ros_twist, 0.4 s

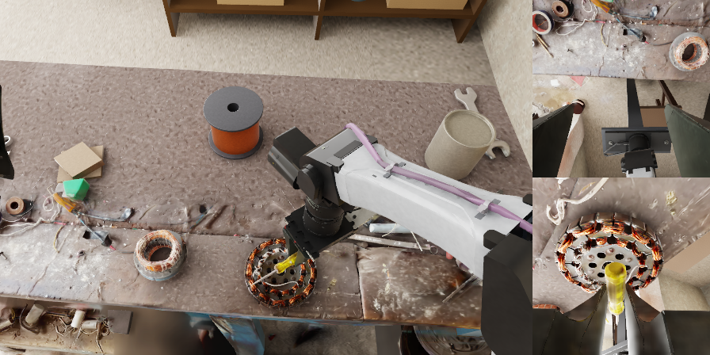R 260 -61 78, -1 -1 -100, -85 -52 1, 16. L 275 355 319, 46 0 -89, -2 -100 -1, 87. Camera 1 -10 715, 55 1 -84, 1 -100 0

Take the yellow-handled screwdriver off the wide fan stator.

right_twist: {linear: {x: -0.013, y: -0.103, z: -0.020}, angular: {x: -0.04, y: 0.07, z: 0.15}}
right_gripper: {position: 0.000}
left_twist: {linear: {x: 0.000, y: 0.000, z: 0.000}, angular: {x: 0.00, y: 0.00, z: 0.00}}
left_gripper: {position: 0.087}
